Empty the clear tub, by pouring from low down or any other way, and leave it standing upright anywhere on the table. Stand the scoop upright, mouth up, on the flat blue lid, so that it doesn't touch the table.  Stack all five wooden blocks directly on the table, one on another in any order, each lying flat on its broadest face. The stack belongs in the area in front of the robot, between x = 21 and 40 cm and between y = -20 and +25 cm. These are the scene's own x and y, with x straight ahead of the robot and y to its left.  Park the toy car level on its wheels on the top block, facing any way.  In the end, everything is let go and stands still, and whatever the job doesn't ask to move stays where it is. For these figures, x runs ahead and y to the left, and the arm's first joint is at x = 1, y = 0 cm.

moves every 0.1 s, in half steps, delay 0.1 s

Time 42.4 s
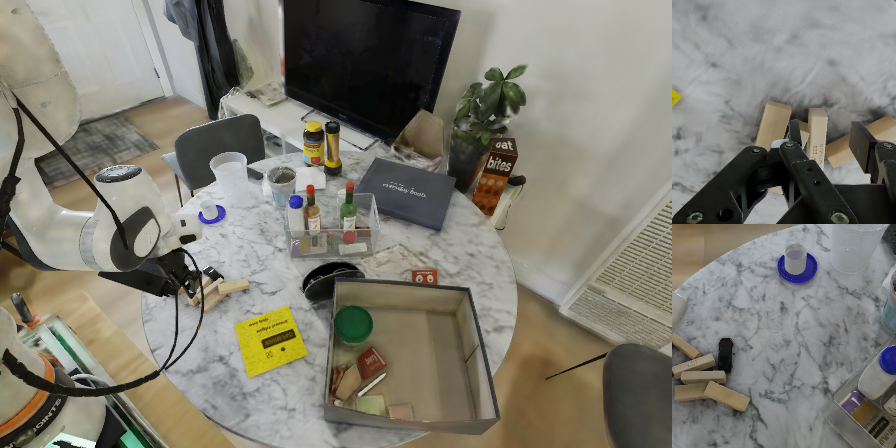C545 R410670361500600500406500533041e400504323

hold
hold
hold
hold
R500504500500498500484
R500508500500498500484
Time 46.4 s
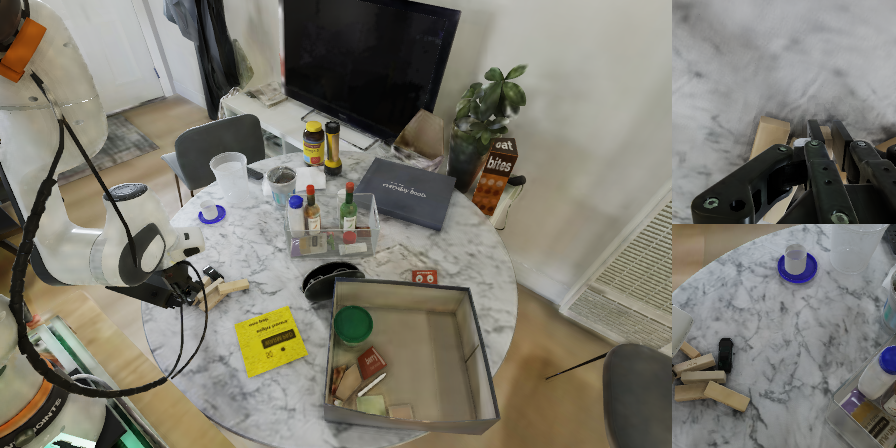C545 R409679360500600500405500532013e401512336

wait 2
R500496500
R500492500
R500482500
R500472500
R497460503494502498490
R496452507493502496490
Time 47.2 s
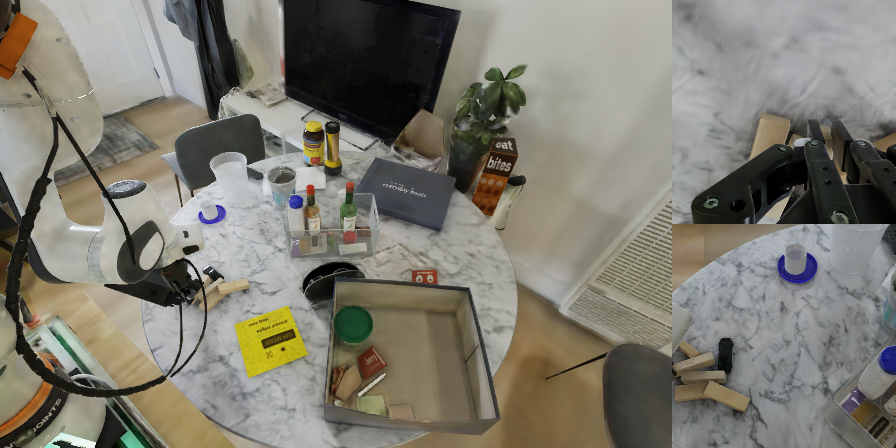C545 R409677360500600500405501532013e400510334

R487444519487506493490
R478440527483508487490
R469444539478512480490
R464452550474514472490
R462468556472516464490
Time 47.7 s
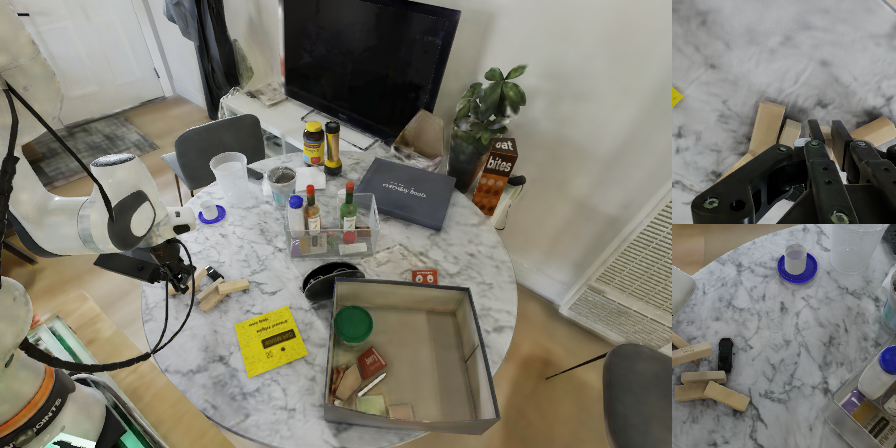C545 R405667364507599487407511535013e392503324

R466482559471518453490
R470500560472518443490
R469516562471518437490
R468534560477518432490
R466546557479516430490
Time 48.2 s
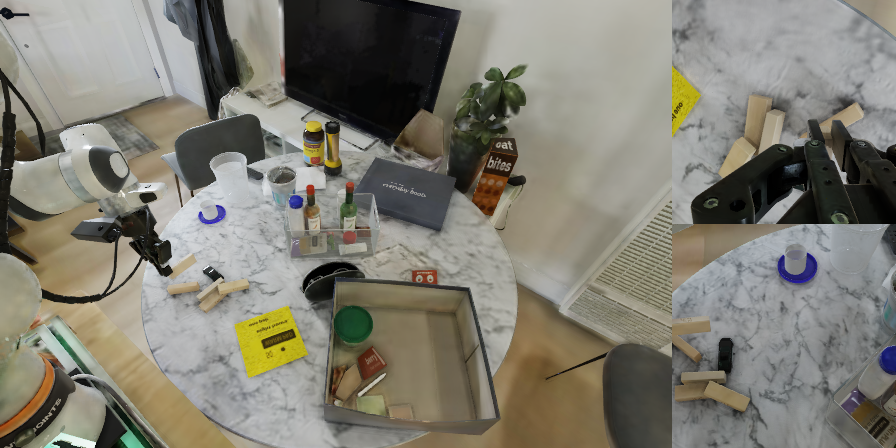C545 R396662371531589467419543540013e381506327

R472556551484512434490
R477562548487508441490
R485564542490506450490e421606597
R490564539492506459490
R498560532496504468490
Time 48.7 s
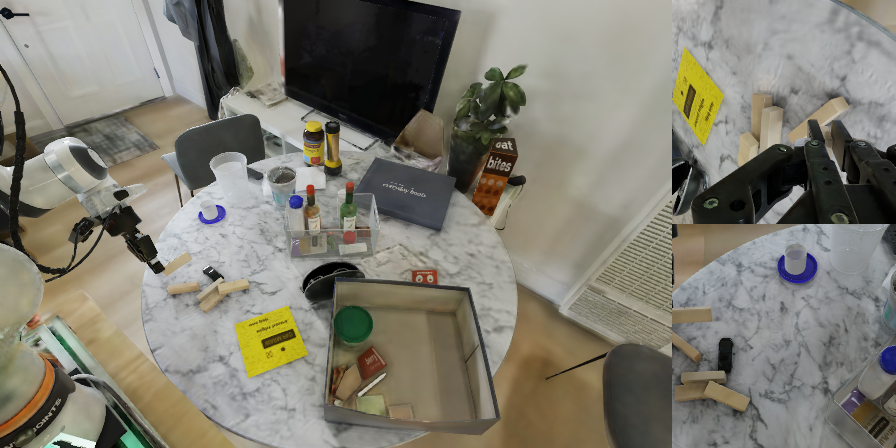C545 R390669375553573457439568539013e366518341

R503556528498502477490
R505550522500500484490
R504544518501500488490
R503536513503500490490
R501532513503500490490
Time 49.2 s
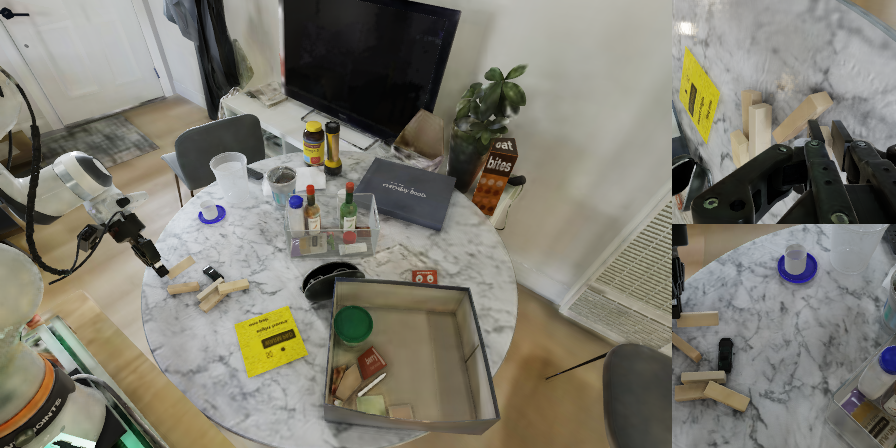C545 R390675377557568455444573539013e362525348

R499526510502500492490
R499524510502498492490
R498520508502498492490
R500520508502498492490
R500518508502500492490
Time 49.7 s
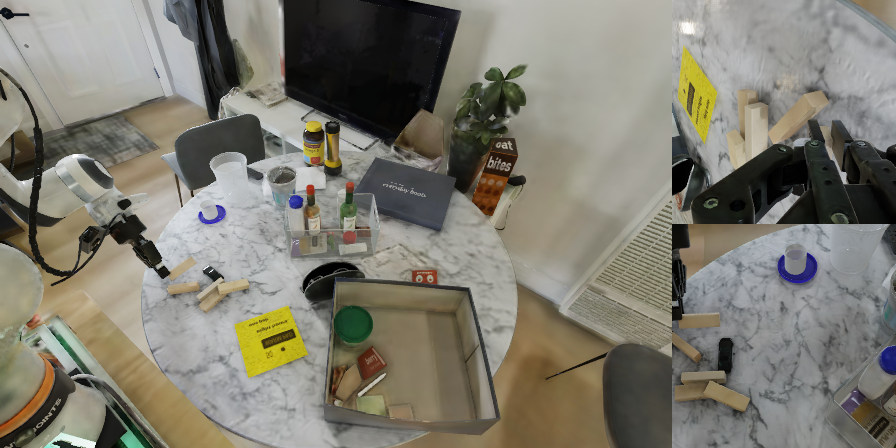C545 R390676377558568455444573539013e361527349

R500518508504500493490
R502516509502498494490
R502512507
R505506505
R503502503
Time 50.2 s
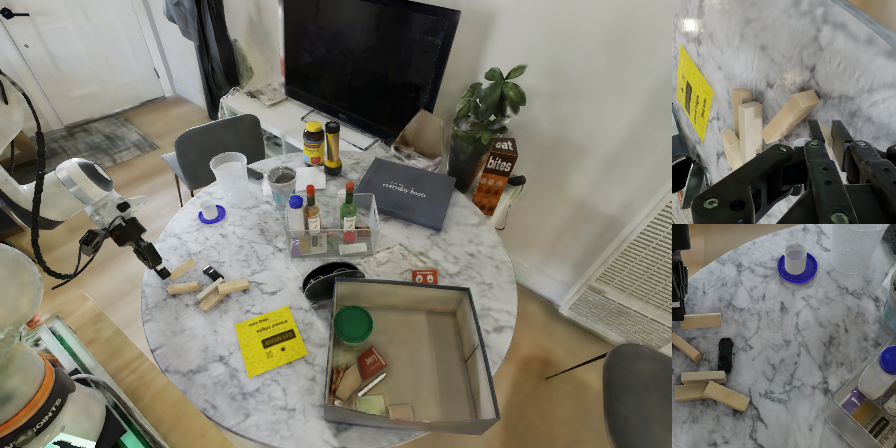C545 R389679378560567456446575539013e360529350

R504498501
R502496501
R501496498
R501496498
R499496498
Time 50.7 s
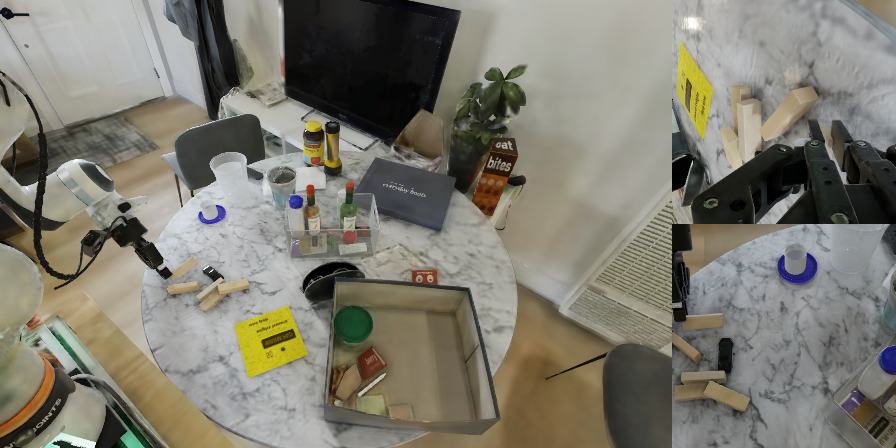C545 R390679379560566456446575539013e360530351

R499496498
R499496498
R498496499
R501496498
R501496498
R501496498
R501498496
R501498496
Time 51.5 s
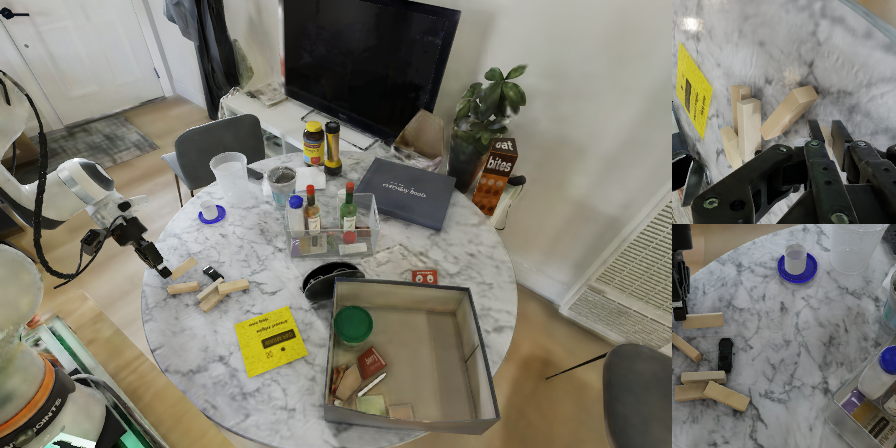C545 R390679379560567456446575539013e360530351

R501500496
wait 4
R499504502
R500506500
R500506500
R500506500
R499506502500500500514
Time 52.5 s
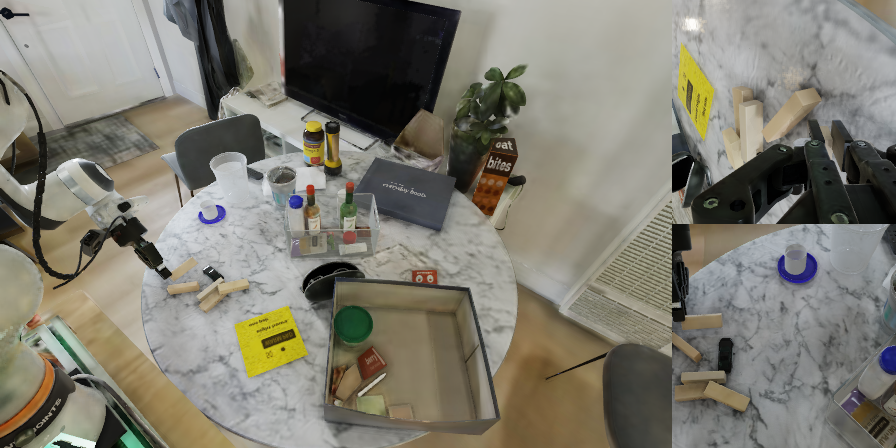C545 R390678378560566455446575539013e360529350

R499506502502500501507
R497502503502500501507
R494498507
R486488513
R479478517
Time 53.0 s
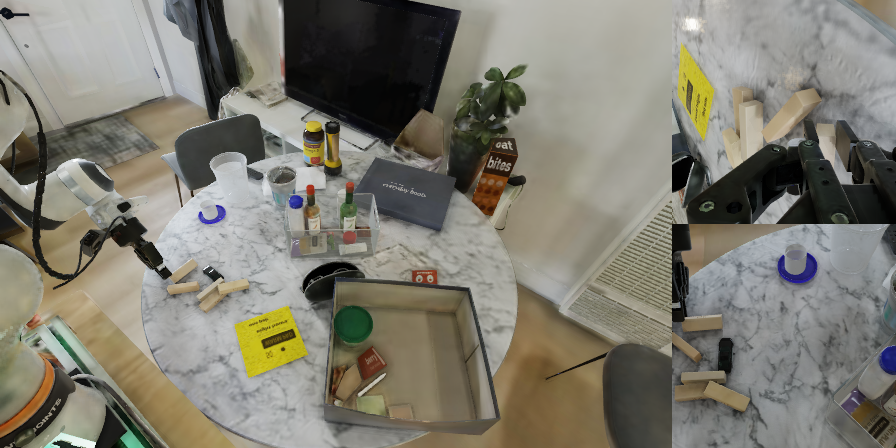C545 R390678378560567456446575539020e361529350

R474470522
R471462523
R475466518
R477472515
R484482506
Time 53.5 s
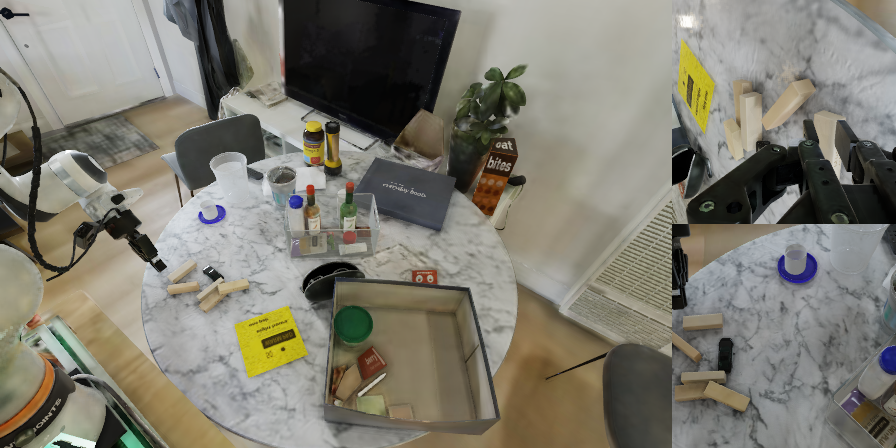C545 R386674382560568457445574540020e361527349

R489488503
R492492500
R492494500
R492494500
R492494500
R492496500
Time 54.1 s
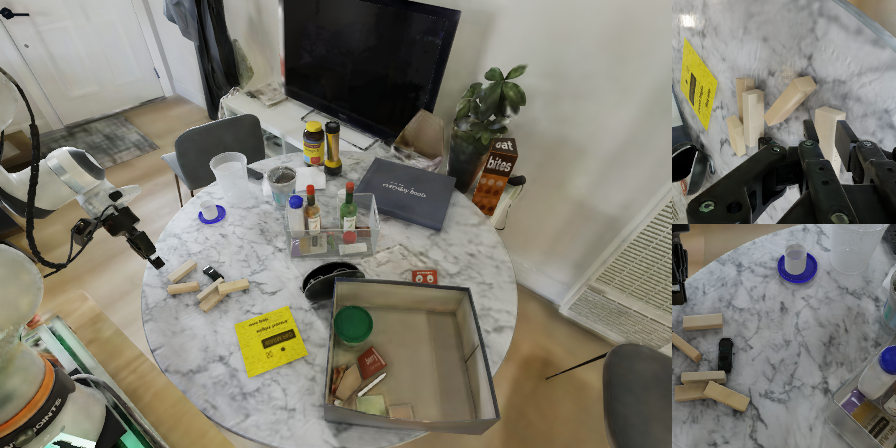C545 R386673382560567457445574540020e361527348

R490498499
R494500498
hold
R504502501
R506502502
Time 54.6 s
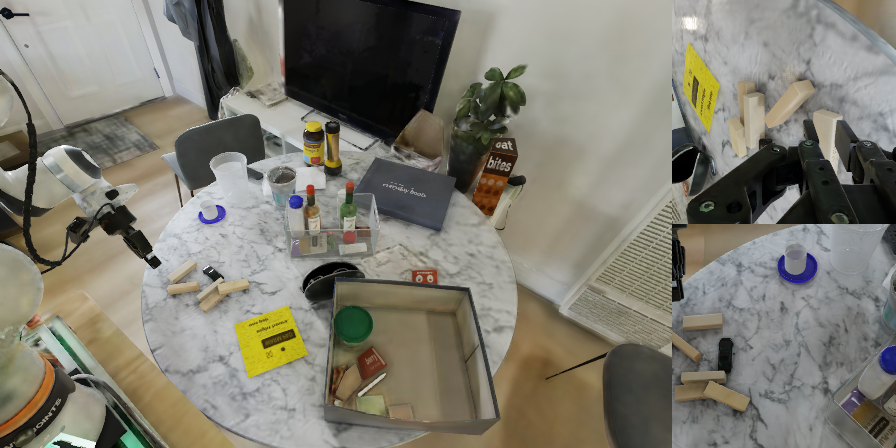C545 R384672382560567456446574539020e360526348

R506504502
R502504501
R500504500
R500504500
hold
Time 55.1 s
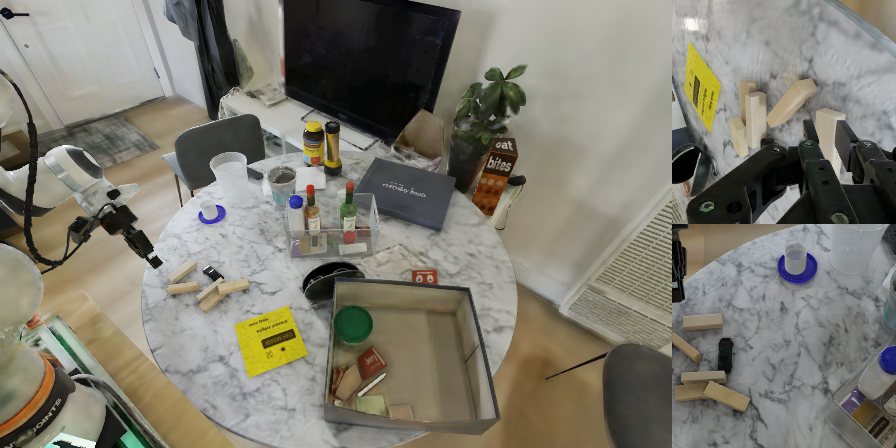C545 R385672382560567456446574539020e360527348

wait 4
R499500502
R500498500
R504496499501502502500
R511494499503504505500
R524492496506508510500
R533490492508510517500
R549488486512514524500
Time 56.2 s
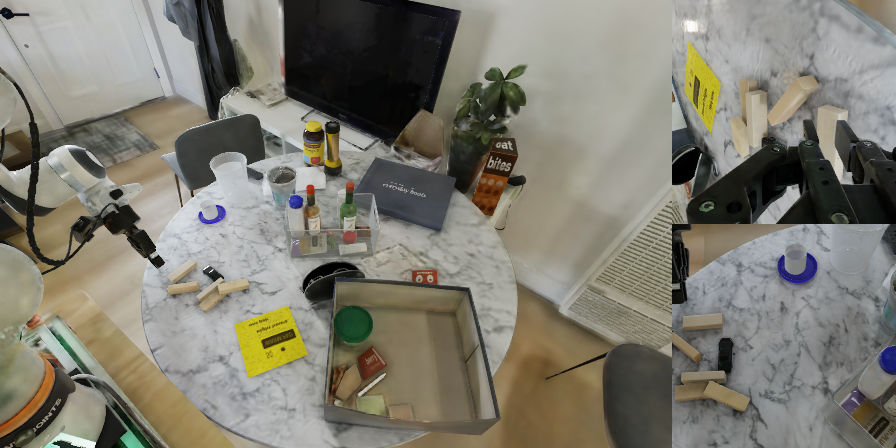C545 R387672383558568455446573542020e362526348

R561484479517518531500
R576484472521522537506
R585482469524526542506
R590484466526528544509
R590484464527530546500
